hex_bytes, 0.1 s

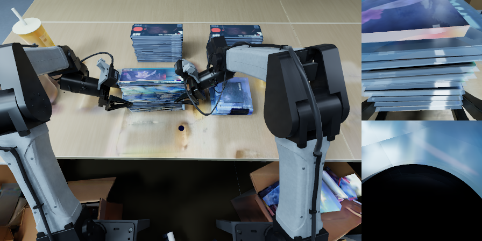R -15 482 366, -86 50 -9, -10 1 100, 74. L -178 479 356, 89 44 6, 7 -1 -100, 73. Camera 544, 0 88 47, 100 0 0

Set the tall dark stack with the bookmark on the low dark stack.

7F08028107F98057FD8067F08018098008008007EB
